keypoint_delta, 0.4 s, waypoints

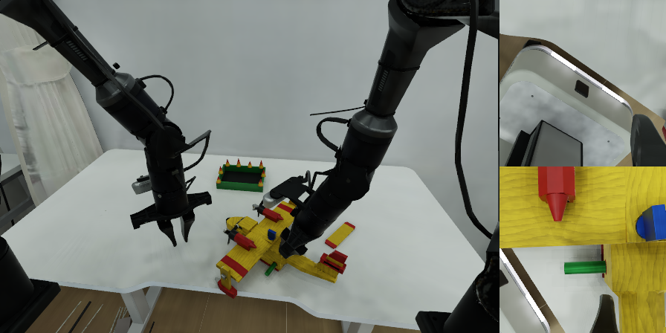R 91 425 387, -30 92 24, 64 0 77, 59. L -142 391 371, 0 100 -1, 87 0 49, 18. Camera 511, 0 52 85, 100 0 0

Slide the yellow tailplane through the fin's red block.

R497500500492497497493497507 L500500500504500502496500498
